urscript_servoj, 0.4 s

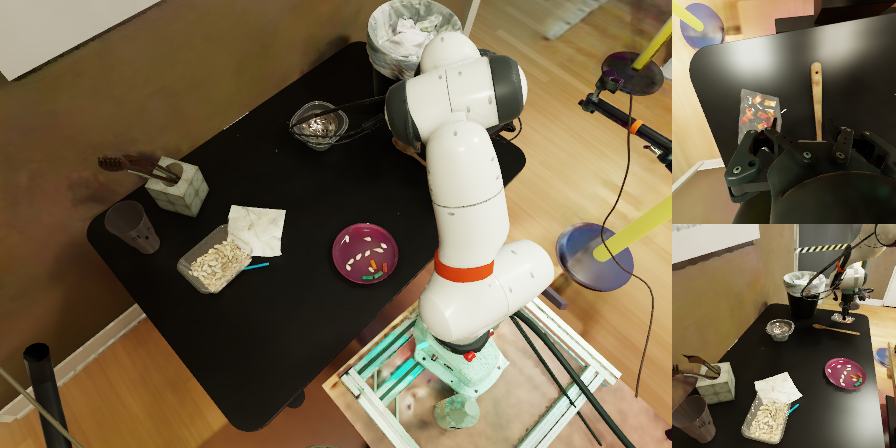R joints -12 40 -38 -116 35 141 -67, 360 -439 79, -9 2 -100, 10 99 2, 85. Camera -17 362 1152, 35 -30 -89, -64 -77 0
servoj([-0.2028, 0.7007, -0.6585, -2.0315, 0.6140, 2.4554, -1.1732])
rq_move(10)

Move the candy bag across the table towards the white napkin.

servoj([-0.3384, 0.9036, -0.7109, -1.7445, 0.5291, 2.2261, -1.0064])
rq_move(1)
